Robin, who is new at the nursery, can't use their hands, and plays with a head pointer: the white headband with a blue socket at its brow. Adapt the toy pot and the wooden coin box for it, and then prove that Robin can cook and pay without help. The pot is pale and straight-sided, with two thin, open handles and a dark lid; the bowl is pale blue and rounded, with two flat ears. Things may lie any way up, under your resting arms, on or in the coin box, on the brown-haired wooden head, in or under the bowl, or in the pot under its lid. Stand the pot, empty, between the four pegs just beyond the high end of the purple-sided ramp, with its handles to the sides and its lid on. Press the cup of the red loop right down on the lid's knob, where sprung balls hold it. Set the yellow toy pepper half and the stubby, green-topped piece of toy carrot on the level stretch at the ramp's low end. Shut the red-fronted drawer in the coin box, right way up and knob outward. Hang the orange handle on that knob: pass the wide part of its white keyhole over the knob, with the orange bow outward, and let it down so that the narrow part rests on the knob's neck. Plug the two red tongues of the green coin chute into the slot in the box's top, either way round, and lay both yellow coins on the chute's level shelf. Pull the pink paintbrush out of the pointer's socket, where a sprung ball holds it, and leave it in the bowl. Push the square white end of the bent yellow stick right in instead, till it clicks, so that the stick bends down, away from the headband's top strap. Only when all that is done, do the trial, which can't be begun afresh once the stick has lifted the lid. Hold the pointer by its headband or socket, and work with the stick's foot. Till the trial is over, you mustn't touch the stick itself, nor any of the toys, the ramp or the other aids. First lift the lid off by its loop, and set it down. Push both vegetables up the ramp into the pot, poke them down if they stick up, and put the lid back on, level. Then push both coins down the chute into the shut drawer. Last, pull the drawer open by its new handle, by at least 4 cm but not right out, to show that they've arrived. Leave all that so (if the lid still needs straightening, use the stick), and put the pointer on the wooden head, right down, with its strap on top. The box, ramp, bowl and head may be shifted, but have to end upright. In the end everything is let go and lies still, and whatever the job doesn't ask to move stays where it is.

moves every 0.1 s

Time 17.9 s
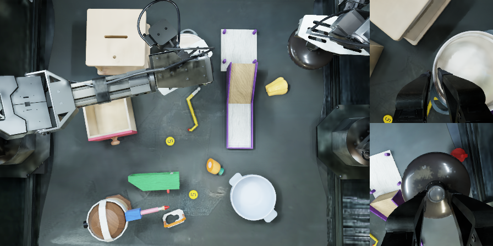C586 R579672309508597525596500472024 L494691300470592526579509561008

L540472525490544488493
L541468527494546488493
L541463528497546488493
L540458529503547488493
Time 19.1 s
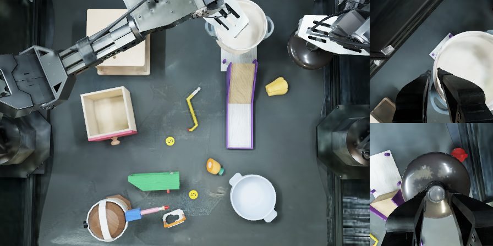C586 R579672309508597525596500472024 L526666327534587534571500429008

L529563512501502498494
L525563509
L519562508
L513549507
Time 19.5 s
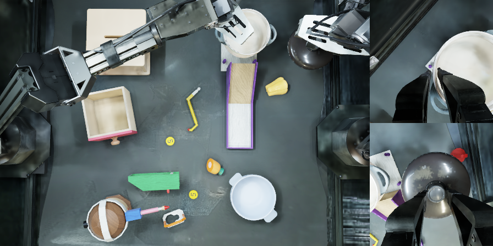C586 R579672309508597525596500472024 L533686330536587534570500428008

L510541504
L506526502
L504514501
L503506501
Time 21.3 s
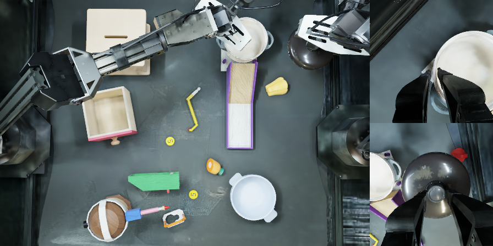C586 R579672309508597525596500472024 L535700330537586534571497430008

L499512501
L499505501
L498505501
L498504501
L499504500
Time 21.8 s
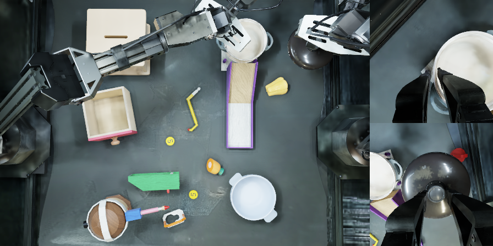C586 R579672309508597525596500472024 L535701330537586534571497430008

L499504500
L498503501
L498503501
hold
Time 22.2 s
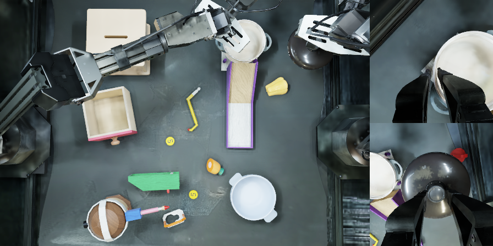C586 R579672309508597525596500472024 L534702330537587534571497430008

hold
L500499502
hold
L501498498
L501498500
hold
L502498499
hold
L501498500
hold
L501498499
L501498499
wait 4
L500500500500500500514
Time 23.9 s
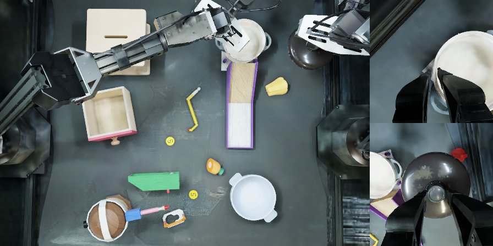C586 R579672309508597525596500472024 L534702330537587534572497430009

L501499499501501500512
L501500499500501500509
hold
L498492494
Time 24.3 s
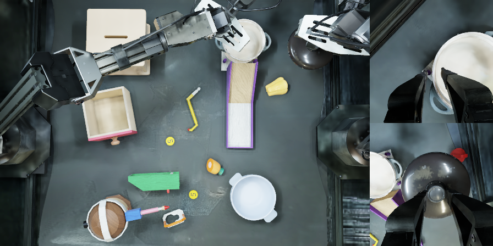C586 R579672309508597525596500472024 L534702330537587534572497430019

L495485490
L489474487
L488463484
L490473488
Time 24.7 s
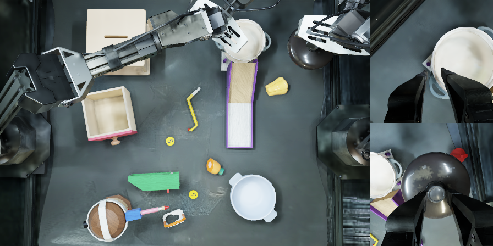C586 R579672309508597525596500472024 L531695328537587534571497430019

L495485492
L497495496
L497497498
L498496498
L498497497
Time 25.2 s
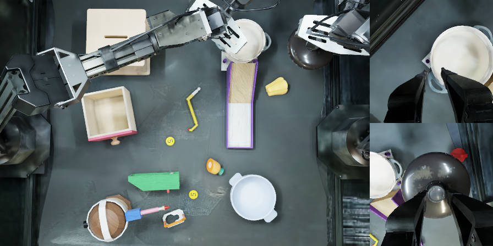C586 R579672309508597525596500472024 L531694327537587534571497430019

L498496498
L499498498
L501498499
hold
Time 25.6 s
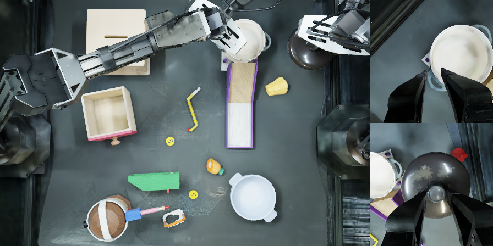C586 R579672309508597525596500472024 L530693326537587534571497430019

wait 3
R493500502500497500490 L496488490500502501500
R486501504500494500490 L493476479500505501500
R480501507500491501490 L487462467500507501500
R476500507500490501490 L482458459499508502500
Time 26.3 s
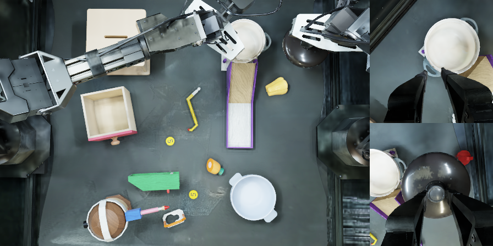C586 R575673311506597525598499478024 L527683319537587532568498426019

R473500508500489501490 L475456454499509503500
R470502509500488501490 L471456451499510503500
R467503509501487501490 L465459451499510503500
R465503510501486501490 L462462451499511504500
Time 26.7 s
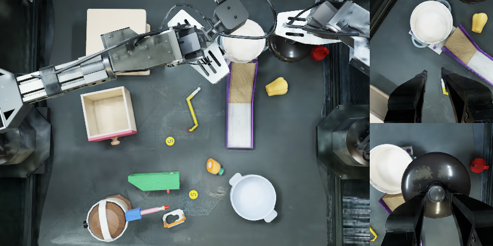C586 R566674314503597525600499492024 L517666302539588527559499419019

R464503509501486501490 L457468451499511504500
R463504508500486501490 L454472453498511504500
R464504508501487502490 L450476453498511504500
R465505506501487502490 L447481455498511505500
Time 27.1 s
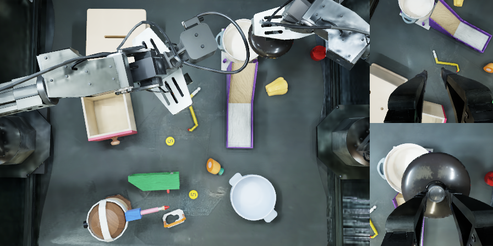C586 R554677317499597525600499508024 L500652285540589521547499412019

R469504505501489502490 L444486455498511505500
R471504504501490502490 L443491457499512506500
R477504503501492501490 L440497459499513506500
R480504502501493501490 L438502461499513506500
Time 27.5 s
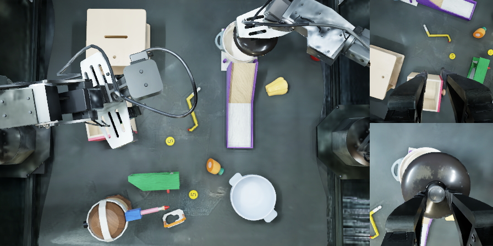C586 R546680319496597525598499519024 L479644269541590515534500406019

R483503501501494502490 L436507464498513507500
R486502500501495502490 L436511467498513507500
R489502499500497502490 L435517469498514507500
R493503500 L434521471499514507500
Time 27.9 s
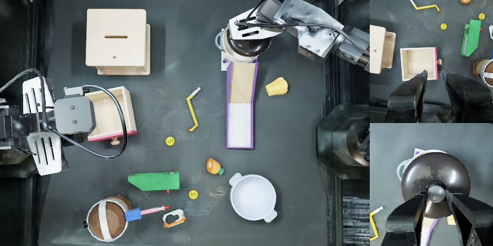C586 R543683320495597525597499523024 L454643258541591507519500402019

R494505499 L437527475499513508500
R495506499 L441530478499513508500
R497510498 L451531483500512508500
R499515497 L459530486500511508500
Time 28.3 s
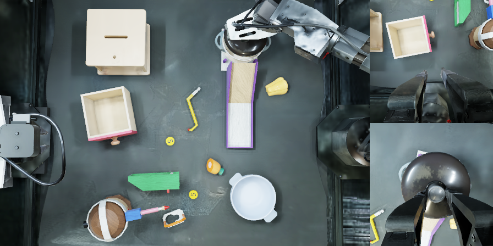C586 R542685320493596526597500524024 L433649251540592501504499400019

R500510497 L478522492500507507500
R499505497 L493516496500503507500
R500501497 L502512498500501507500
R500500496 L503511498500501506500
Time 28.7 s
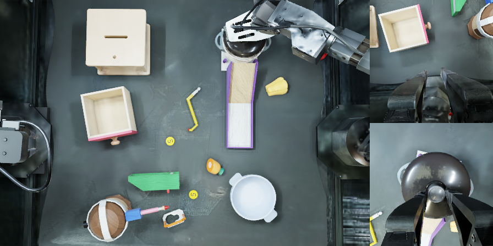C586 R542687321493596526597500524024 L428651249539592499500499400019

R500500496 L504510499500501506500
R500500496 L504511499500501506500
R499499498 L503508500500500505500
L502505501500499503500
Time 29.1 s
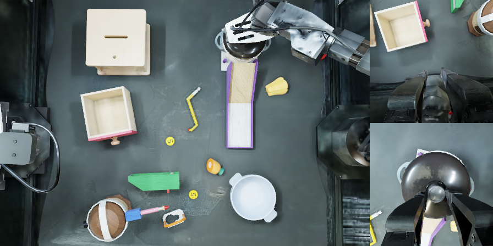C586 R542688320494597525597500524024 L429653249535594499499499400019

R500498499 L502502500
R500497500 L501501500
R500497500
hold
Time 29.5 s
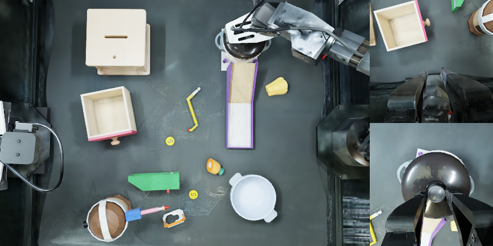C586 R542688320493597525597500524024 L429654249534594499499499400019

hold
hold
hold
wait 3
R502507502503500502490
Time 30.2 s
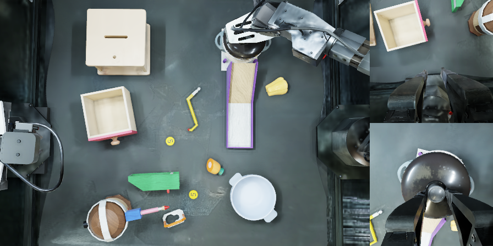C586 R542688320493596526597501524024 L429654249534594499499499400019

R503514503506500503490
R502516502505500502490
R501513501
R500509500
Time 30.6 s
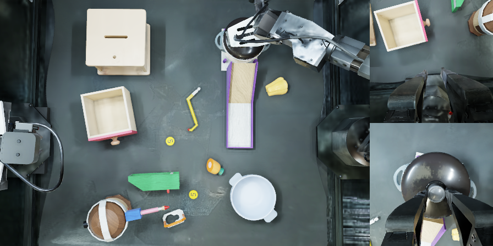C586 R542692320490595531597502524024 L429654249534594499499499400019

R499506499
R500505499
R500505499
R501506499
R500505500
R501504499
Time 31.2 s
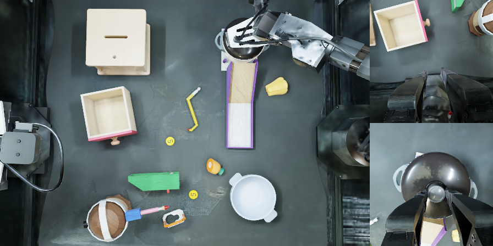C586 R542693320490595531597502524024 L429654249534594499499499400019

R500503500
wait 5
R500502499
hold
hold
R500499500500500500514
R499500499500500500510
R499499499500500500508
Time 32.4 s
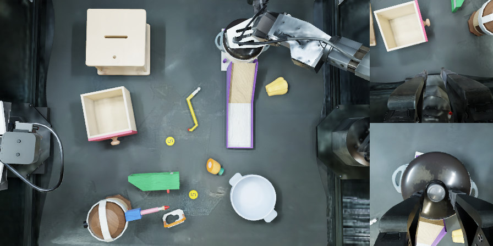C586 R542693320491595531597502524033 L429654249534594499499499400019

R499498501
R501489499
R501480496
R501467493
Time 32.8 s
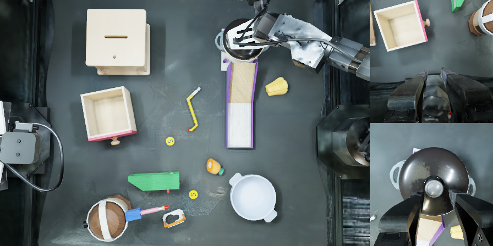C586 R543692318493595529597500524033 L429654249534594499499499400019

R500458492502499502500
R498466495502499503500
R497479499502499503500
R497487502502499502500
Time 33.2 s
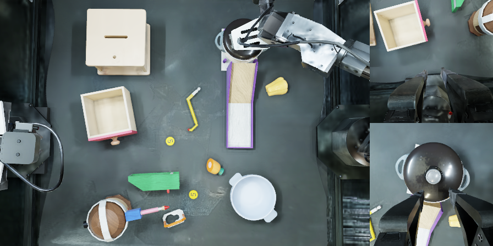C586 R544685316493595529597500523033 L429654249534594499499499400019

R497489503502499502500
R497489502502499502500
R497490502502499502500
R497491502
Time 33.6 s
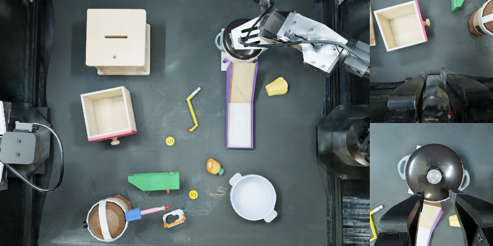C586 R543683316491595530597501524033 L429654249534594499499499400019

R499495502
R499498500
hold
hold
hold
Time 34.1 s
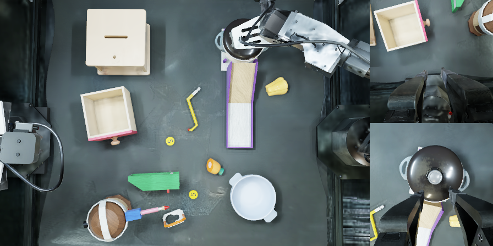C586 R543682317491595531597502524033 L429654249534594499499499400019

R517502506498502498527
R533504512496505497527
R555506516493509496516
R570510515491511495500
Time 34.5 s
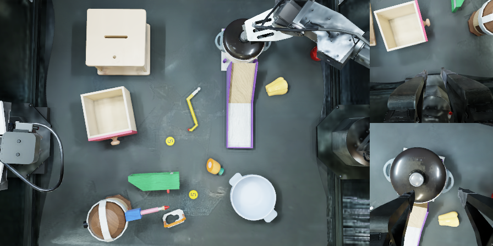C586 R554682320494596527598500521059 L429654249534594499499499400019

R579512507489512495500
R581513501487513496500
R580513492486513497500
R578513485485513499500
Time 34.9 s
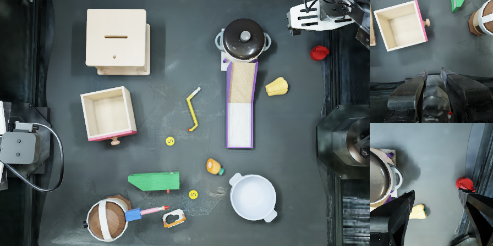C586 R581684322501599515600498508059 L429654249534594499499499400019

R565514480486512501500
R553514479488511502500
R534516481491507501500
R521517485493505501500
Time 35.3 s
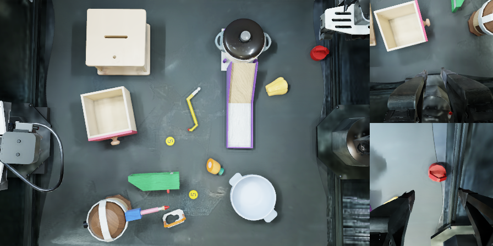C586 R598687317500600505600500499059 L429654249534594499499499400019

R510525489495503501500
R506531492496502501500
R504526493496502500500
R504517493496502499500
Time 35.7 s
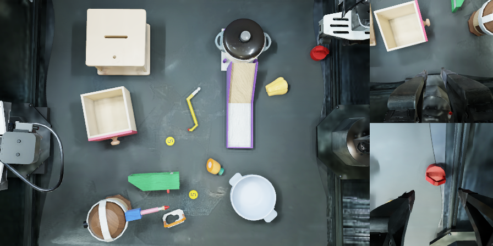C586 R599693316499600504600501498059 L429654249534594499499499400019

R503511494497502499500
R503509493497502500500
R503509493496501500500
R503509493496502499500
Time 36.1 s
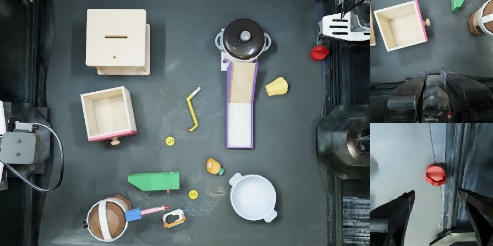C586 R599694315499600503600501498059 L429654249534594499499499400019

R503507495497501499500
R502503497
R501501499
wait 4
R500510500499512500500
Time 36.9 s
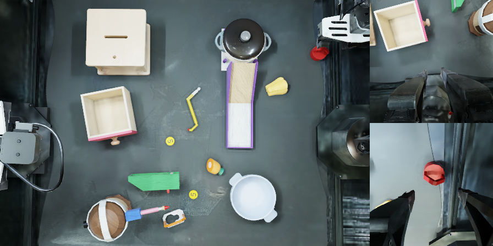C586 R599696314500600501600500495059 L429654249534594499499499400019

R498520501499524500500
R499525502500520500500
R499526501500510500500
R499523501500503500500
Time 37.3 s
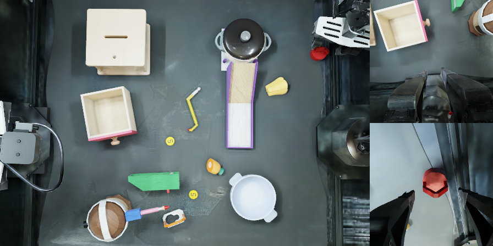C586 R599704315500600500597500475059 L429654249534594499499499400019

R499520500
R499511501
R499505500
hold
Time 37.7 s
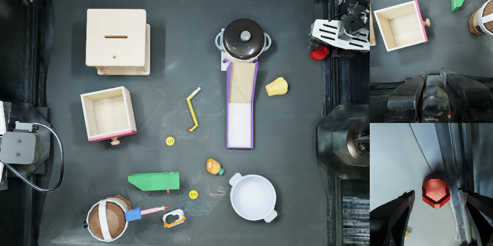C586 R599708315500600500597500474059 L429654249534594499499499400019

hold
hold
hold
R499499501501500500460
R499499501501500500460
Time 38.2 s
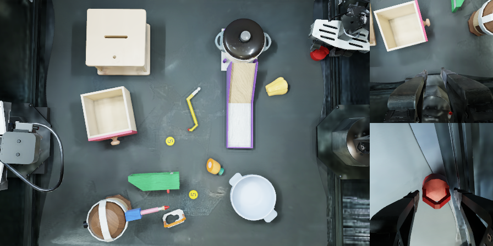C586 R599708315500600500596500474042 L429654249534594499499499400019

R499500500500500500460
R499500500500500500463
R499500500500500500463
R499499500500500500463
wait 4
R500487501
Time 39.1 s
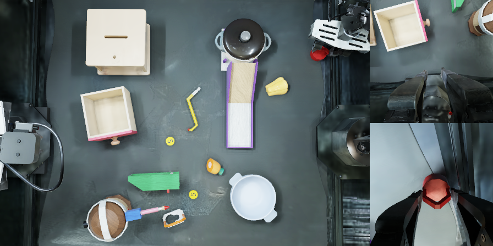C586 R599708314500600499596500473038 L429654249534594499499499400019

R501475501
R497471505
R494473508502502501490
R483475512502507500490
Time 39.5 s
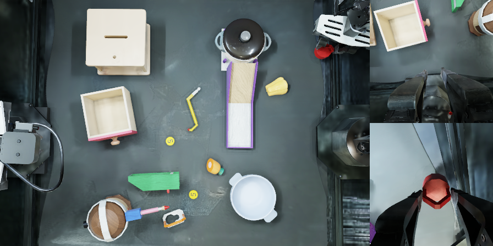C586 R598700315500600499596499470038 L429654249534594499499499400019

R474476517502511500490
R458473521502515501490
R447473522501519500490
R439472519500522500490
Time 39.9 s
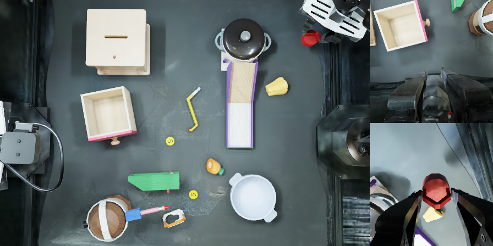C586 R583691321500600500586500449038 L429654249534594499499499400019

R434471516500522500490
R434471508500522501490
R432471503501522501490
R437472498501521500490
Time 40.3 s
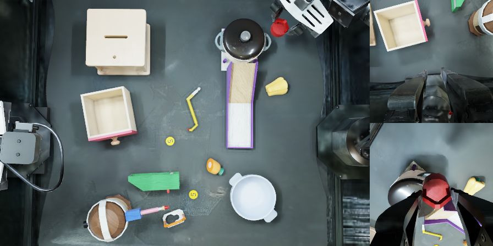C586 R560682323500600499567500425038 L429654249534594499499499400019

R441475494501519500490
R454482494501515500490
R464487494501511501490
R479495497501507500490
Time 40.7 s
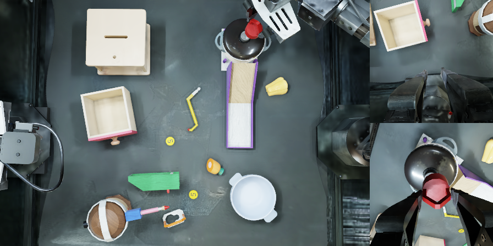C586 R544677320500600499552499414038 L429654249534594499499499400019

R487501500501504500490
R494512502
R497520504
R500516502
